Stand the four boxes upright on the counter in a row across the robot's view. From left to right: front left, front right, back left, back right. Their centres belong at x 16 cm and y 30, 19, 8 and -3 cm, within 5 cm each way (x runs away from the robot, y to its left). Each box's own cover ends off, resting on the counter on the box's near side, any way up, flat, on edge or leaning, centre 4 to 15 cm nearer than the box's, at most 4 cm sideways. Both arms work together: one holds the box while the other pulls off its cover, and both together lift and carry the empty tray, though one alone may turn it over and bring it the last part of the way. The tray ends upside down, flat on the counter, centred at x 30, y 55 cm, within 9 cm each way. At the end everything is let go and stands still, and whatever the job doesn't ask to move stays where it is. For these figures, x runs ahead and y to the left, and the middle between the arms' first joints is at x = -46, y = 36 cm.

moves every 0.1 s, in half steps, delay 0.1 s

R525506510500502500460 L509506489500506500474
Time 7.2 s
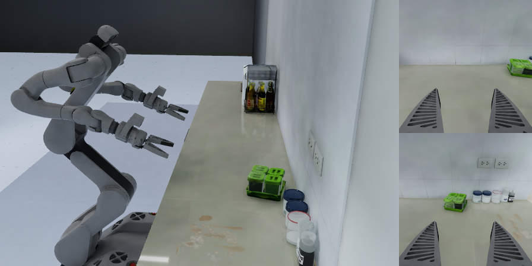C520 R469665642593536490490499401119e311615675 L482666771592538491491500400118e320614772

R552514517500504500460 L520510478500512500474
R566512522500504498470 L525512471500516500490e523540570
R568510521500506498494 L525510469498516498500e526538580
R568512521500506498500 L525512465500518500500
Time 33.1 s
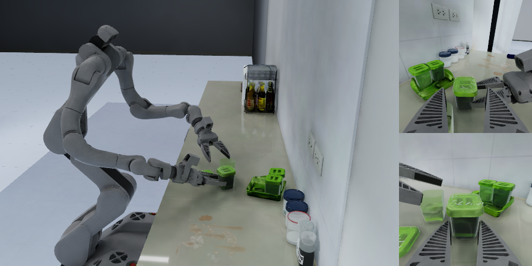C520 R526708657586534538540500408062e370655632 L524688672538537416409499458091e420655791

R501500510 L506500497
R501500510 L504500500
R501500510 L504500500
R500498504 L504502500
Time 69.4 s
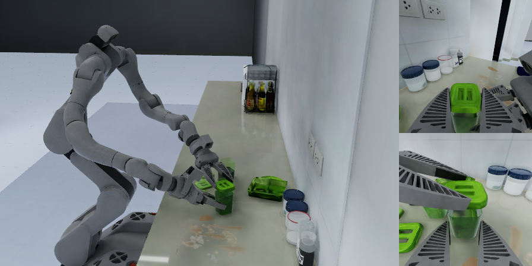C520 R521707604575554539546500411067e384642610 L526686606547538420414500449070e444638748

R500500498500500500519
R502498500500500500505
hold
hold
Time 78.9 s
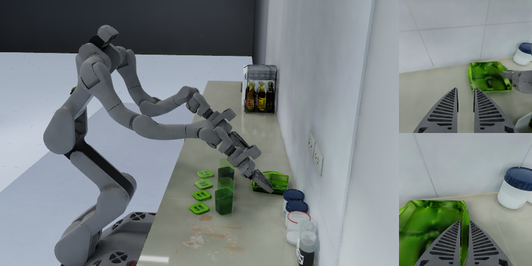C520 R581712642572567482476500403015e438640659 L560687695574564478471500404036e439647767

L539536468500494502500
L531530469500496502500
L526522473
L514508483e522480498
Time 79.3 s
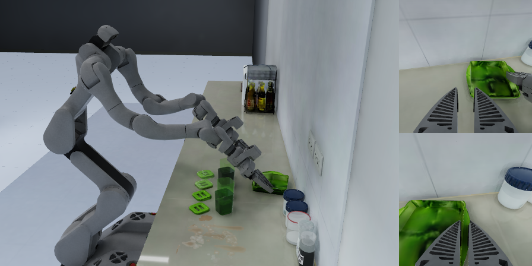C520 R581712642572567482476500403015e438640659 L567695689573566482475500403036e445642762

L513506487500498500500e522482500
L515512490
L513510485
L508506483498500502500
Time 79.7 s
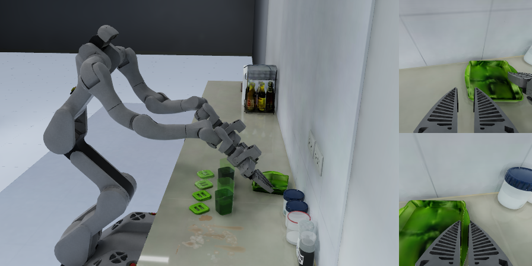C520 R581712642573567482476500403015e438640659 L570698687573566483476501403036e448639760

L507504487
L507502487
L507502489
L507502489
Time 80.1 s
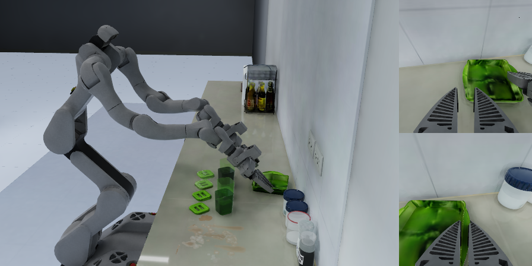C520 R581712642573567482476500403015e438640659 L571700686572567483476500403036e450637759

L507502489e516484500
L505500491e516484502
L508496501
L504496500
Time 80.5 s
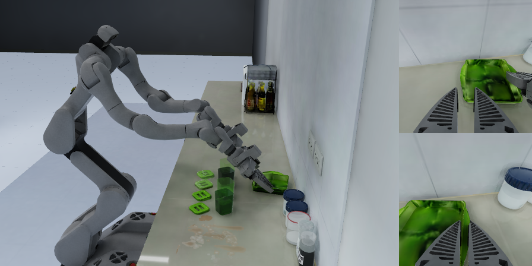C520 R581712642573567482476500403015e438640659 L571701684572567482476500403036e451636759

L502498496
L502498496
L502498496
hold
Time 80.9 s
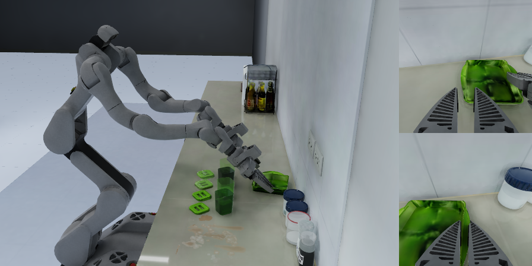C520 R581712642573567482476500403015e438640659 L572701684572567482476500403036e452635759

hold
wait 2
R500500500500500500490 L516516498
R500500500 L532534497500502502500
L538534496
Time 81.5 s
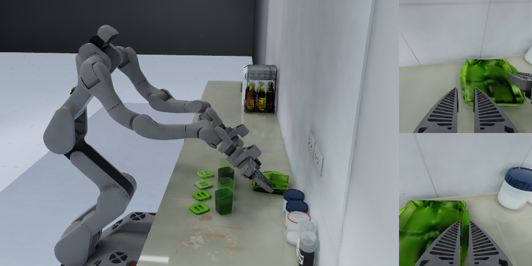C520 R581712642573567482476500403015e438640659 L573704684572567482476499403036e454633759

R500500500 L540524498502504498500
R500500500 L532518495
L526514499
L518508496
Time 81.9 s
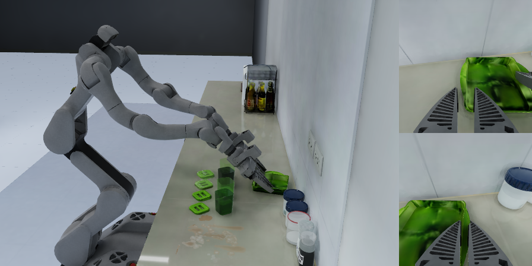C520 R581712642573566482476500403015e438640659 L579711683571568481474499403036e459624755

L514502495
L508498495
L504494498
L502498498502500498492
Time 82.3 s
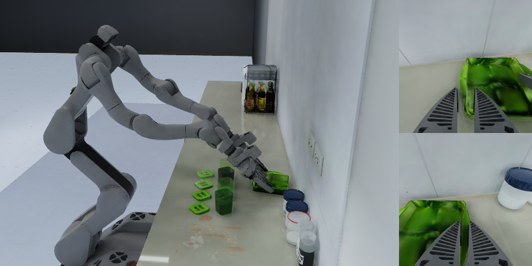C520 R581712642573566482476500403015e438640659 L581711682571567481474499403036e462618751

L500500500502500500492e504492498
L500498500500500500484
L502498502500500500484
L498506500500500500487
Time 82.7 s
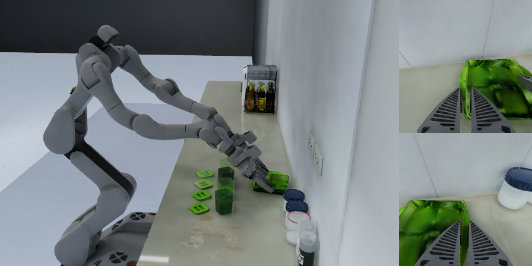C520 R581712642573566482476500403015e438640659 L582710682572567481474500403018e462618751

L496506500500500500490
L496506500500500502495
L496506500500500502495
L496504500500500500495
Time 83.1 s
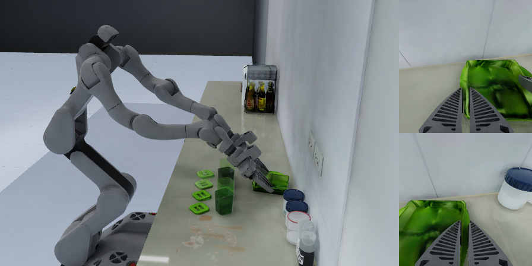C520 R581712642573566482476500403015e438640659 L582710682572566481474500403014e462618751

L496504500
R496482502 L492486503e494520521
R492462505500498502490 L488464503e489534533
R493456509 L489458509500500502490
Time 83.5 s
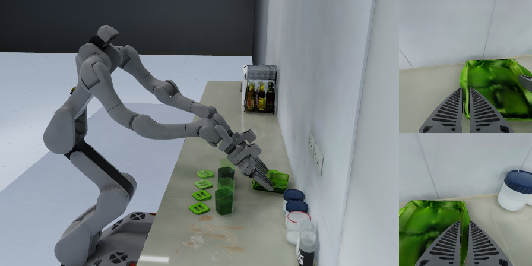C520 R581709643573566482476499403015e438640659 L582708683573566481475500403014e461621754

R491458511502498500490 L485462510500498502490
R494460517502496500490 L485464515500496502490
R494464523502496500490 L486466521
R496462537500494500490 L485464534500496500490
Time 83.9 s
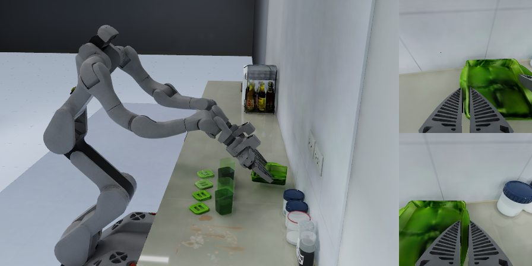C520 R580700646573567484479500402015e437640658 L580699686572567483477500403014e459627759

R498462546500494500490 L486464546500492500490
R499466554502492500490 L487468552500492500490
R502466558502492500490 L489468557498492500490
R504470562500492500490 L492470561498492500490
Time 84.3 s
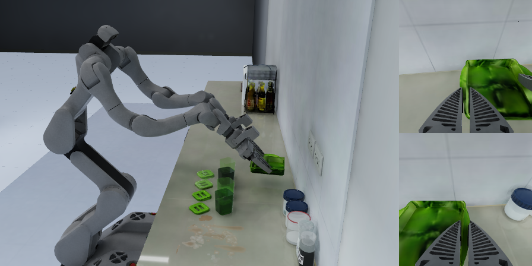C520 R580693655574567488484500401015e438640661 L577692695573567487482500402014e456632765

R504470564500492500490 L492472561500492500490
R504472564500492500490 L492474561500494500490
R504476566500492500490 L494476561500494500490
R504480566500494500490 L494480563502492500490e477522514
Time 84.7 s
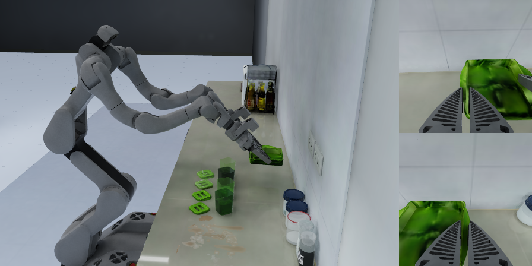C520 R581687670574566493490500400015e439638666 L576685710574567491488500401014e452637771

R505482568500494500490 L494484563502492500490e477522512
R505484568500492500490 L494486563500494498490
R505484568500492500490 L494486565500494498490
R505486568500494500490 L494488565500494500490
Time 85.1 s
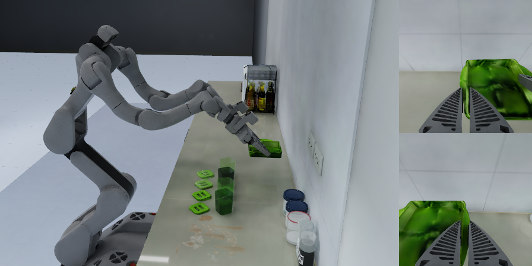C520 R582684682575566496494500400015e441635670 L575683722574567494492500400014e448640775

R507486570500494500490 L496486565500494500490
R507486570500494500490 L498486564500494500490
R507486568500494500490 L498488564500494500490
R507488570 L498488564
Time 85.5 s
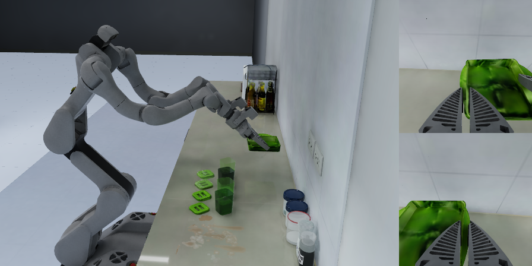C520 R583682696574567500499500400015e443632676 L574681735574567498497500400014e446642780

R509490569500494500490 L498490566500494498490
R508490564 L500492560
R507492552500496500490 L501494548
R506492544 L500494540500498500490
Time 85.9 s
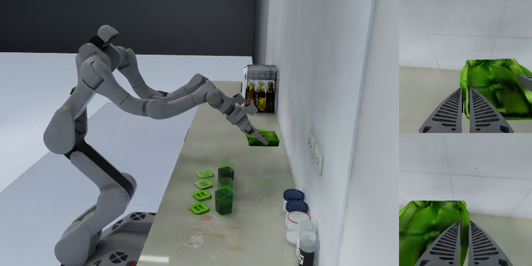C520 R584681711574567502503500400015e444626682 L574679749574567500500500400014e443643786

R504494524 L500494522
R504496518e508494495 L502494516
R504496522e507492493 L500496518500498498490
R506496516500498500490 L501496514
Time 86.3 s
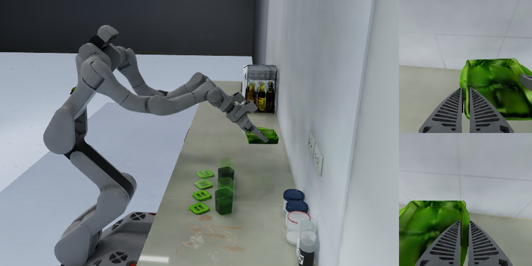C520 R584680716574567503504500400015e445624684 L574679754574567502502501400014e443643788

R505496512 L501496510
R505496512 L501494512
R503496512 L501494512
R503496510 L501496508
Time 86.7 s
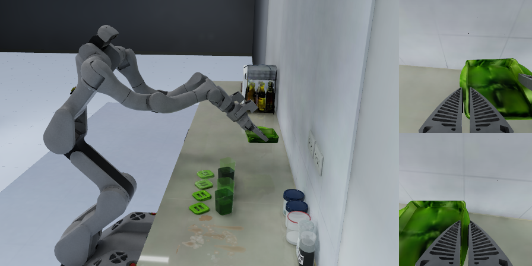C520 R585680718574567504505500400015e447622685 L574679757574567502502500400014e442643790

R503498510 L501496508
R503498510e505498493 L501496508500498500490e504492518
R503496506e505500489 L500496504e504490518
R506494495 L504494498
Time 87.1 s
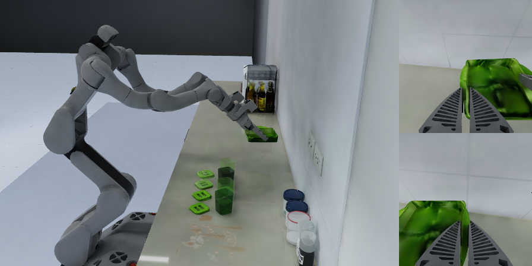C520 R584680721574567504505500400015e447621685 L573679760574567503503501400014e442642792

R504496498 L504494498
R504498498 L504496496
R504498498 L502496496
L502496496
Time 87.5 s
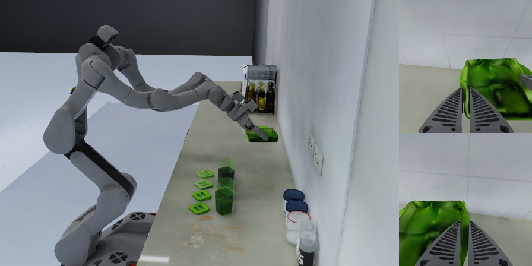C520 R585680721574567504505500400015e448620685 L574679760574567503503501400014e442642793

hold
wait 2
R500500498500498498529
R500500498500498498529
R496506500500500502520
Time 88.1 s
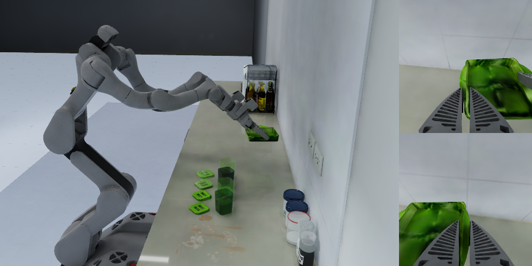C520 R586678721575566504505500400030e448620684 L574679759574567503503500400014e442641793

R496508502
hold
R502496500
hold
